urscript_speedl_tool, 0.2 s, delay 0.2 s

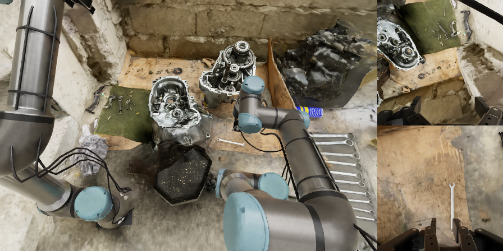R 210 867 464, -2 100 0, -26 0 -96, 31. L -384 436 719, 18 91 38, -90 0 43, 88. Camera 986, -1 88 48, 100 2 0

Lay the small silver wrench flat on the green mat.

speedl(in_tool([0.001, -0.002, -0.004, 0.00, -0.01, 0.00]), a=5) # right
rq_move(167) # right
speedl(in_tool([0.000, 0.000, 0.000, 0.00, 0.00, 0.00]), a=5) # left
rq_move(0) # left
